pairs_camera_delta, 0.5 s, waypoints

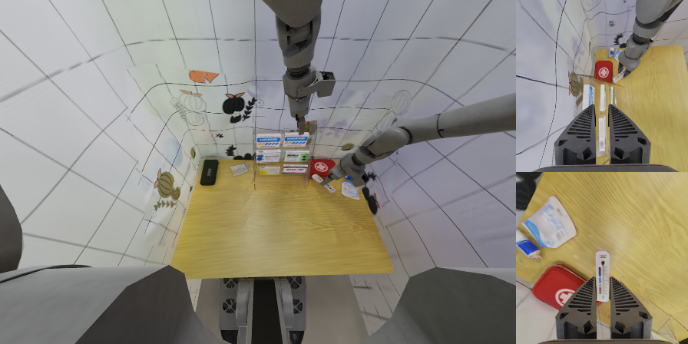R 363 54 790, -16 43 89, -77 50 -38, 32. L 173 -178 591, 27 38 88, 3 91 -40, 31. Base. Head 0 53. Camera 745, 0 -60 -80

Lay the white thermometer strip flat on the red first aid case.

R: position x=-1 y=-5 z=-5 rotation rx=+0.1 ry=+0.0 rz=-0.1 grip=-3 | L: position x=+1 y=+4 z=-15 grip=+1 | base forward=+0 left=+0 turn_left=+0.0
